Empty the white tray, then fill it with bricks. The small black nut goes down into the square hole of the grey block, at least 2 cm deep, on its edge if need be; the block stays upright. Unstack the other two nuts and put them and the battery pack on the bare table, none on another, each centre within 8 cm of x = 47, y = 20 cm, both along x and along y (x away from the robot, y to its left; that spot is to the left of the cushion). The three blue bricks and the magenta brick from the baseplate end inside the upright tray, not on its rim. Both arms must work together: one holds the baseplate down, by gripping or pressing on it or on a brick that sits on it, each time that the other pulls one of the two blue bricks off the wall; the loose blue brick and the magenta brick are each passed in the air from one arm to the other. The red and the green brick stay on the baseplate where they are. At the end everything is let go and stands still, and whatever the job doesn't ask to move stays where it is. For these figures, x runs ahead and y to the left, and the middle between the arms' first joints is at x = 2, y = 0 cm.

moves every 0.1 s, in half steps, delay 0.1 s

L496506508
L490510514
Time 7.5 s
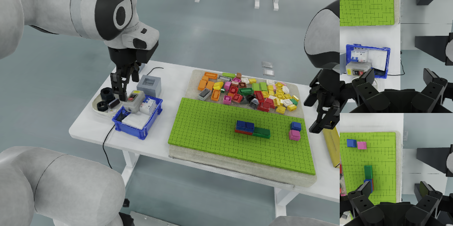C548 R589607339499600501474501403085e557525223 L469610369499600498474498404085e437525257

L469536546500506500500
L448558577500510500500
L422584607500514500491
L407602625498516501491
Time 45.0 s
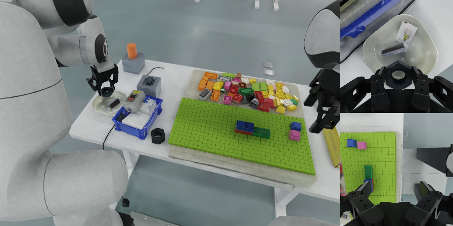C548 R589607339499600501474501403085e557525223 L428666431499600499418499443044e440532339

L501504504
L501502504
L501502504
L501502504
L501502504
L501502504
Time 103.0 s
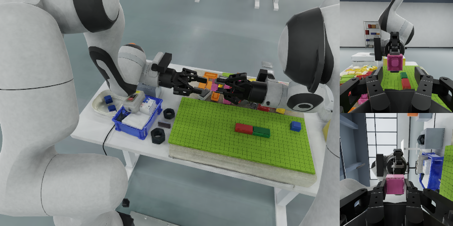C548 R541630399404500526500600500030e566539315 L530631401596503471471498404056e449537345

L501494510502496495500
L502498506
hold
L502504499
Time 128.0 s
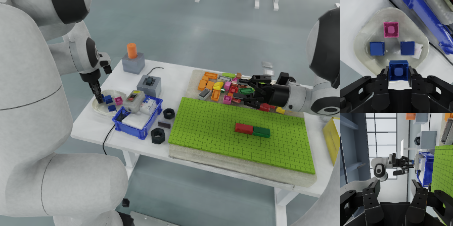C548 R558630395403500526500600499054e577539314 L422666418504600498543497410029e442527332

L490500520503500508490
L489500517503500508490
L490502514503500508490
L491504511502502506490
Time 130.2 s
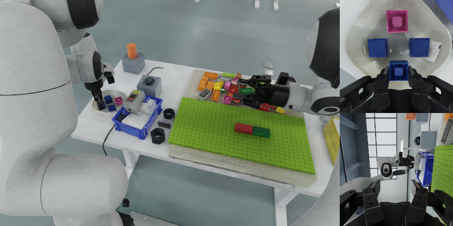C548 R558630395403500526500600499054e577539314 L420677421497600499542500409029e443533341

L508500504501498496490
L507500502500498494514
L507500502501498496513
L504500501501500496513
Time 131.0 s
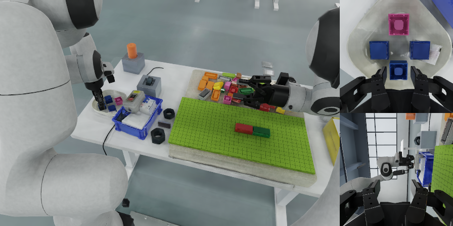C548 R558630395403500526500600499054e577539314 L420677421500600500543500410042e442534341

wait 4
L499494498
L499488498
L499454498
L499424498
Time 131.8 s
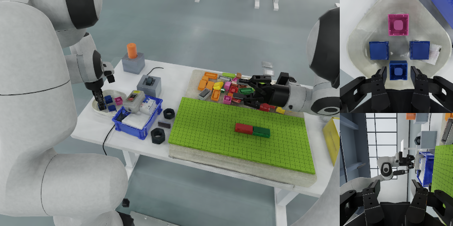C548 R558630394403500526500600499054e577539314 L421677421500600500543500410042e442533341

L499382496
L497352492
L496354489
L497366484
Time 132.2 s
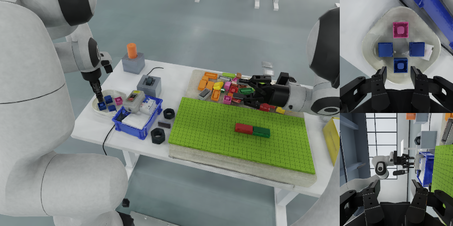C548 R558630394403500526500600499054e577539314 L421664423502600499542499409042e442529334

L498410482
L500450481499496504500
L501480483498496505500
L499496484498496505500
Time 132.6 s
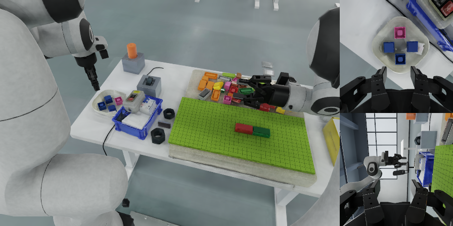C548 R558630394403500526500600499054e577539314 L421650423503600501541500409042e442524325

L499498484498496505500
L497498484498496507500
L497498486498496505500
L501496489
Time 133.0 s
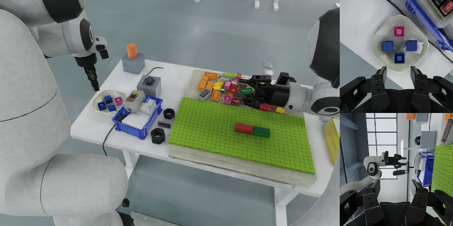C548 R558630394403500526500600499054e577539314 L420650422501600500542499409042e442524325

L501494491
L500494494
L499494496
L499496498
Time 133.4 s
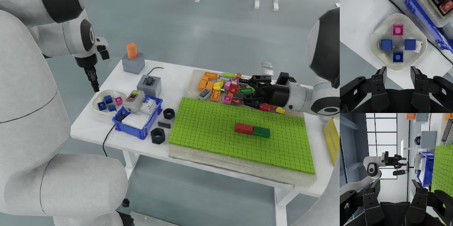C548 R558630394403500526500600499054e577539314 L421650421500600499543499410042e443523324

hold
hold
hold
hold
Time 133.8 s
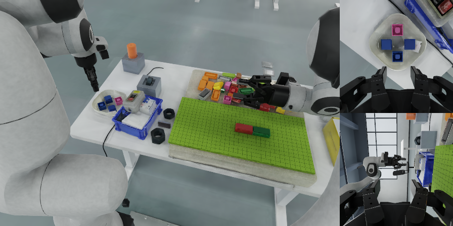C548 R558630394403500526500600499054e577539314 L421649421500600499543499410042e443523324

hold
hold
hold
hold
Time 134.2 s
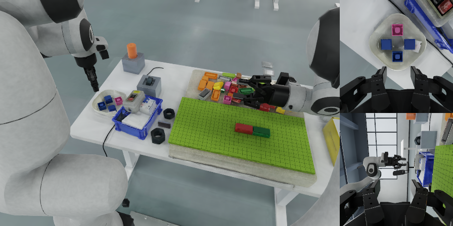C548 R558630394403500526500600499054e577539314 L421649421500600499543499410042e443523324

hold
hold
hold
hold
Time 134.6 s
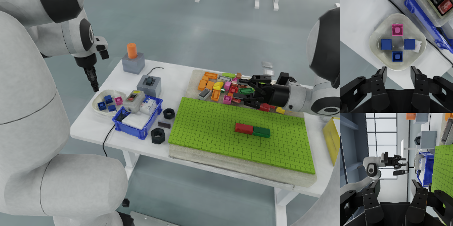C548 R558630394403500526500600499054e577539314 L421649421500600499543499410042e443523324

hold
hold
hold
hold
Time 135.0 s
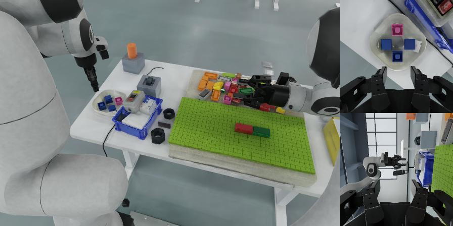C548 R558630395403500526500600499054e577539314 L421649421500600499543499410042e443523324

done
